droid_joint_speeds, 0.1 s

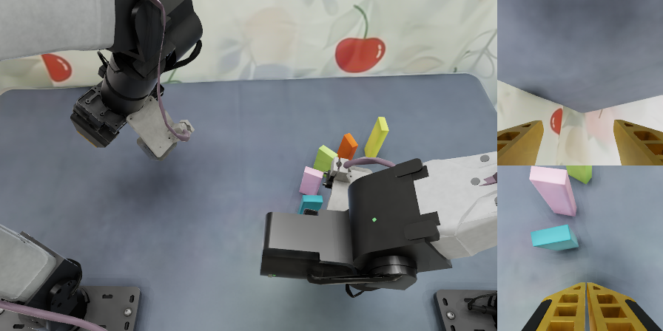R joints 85 93 51 -47 31 97, 106 -58 54, 51 -3 -86, -18 -98 -7, 0. L joints -29 86 60 -64 -32 92, 264 269 126, 27 47 -84, -86 50 0, 61. Camera -101 58 537, 56 0 -83, 1 -100 1

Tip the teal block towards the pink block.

[0.02, 0.13, -0.01, 0.15, 0.20, -0.26, 1.00, 0.00, 0.00, 0.00, 0.00, 0.00, 0.00, 0.35]
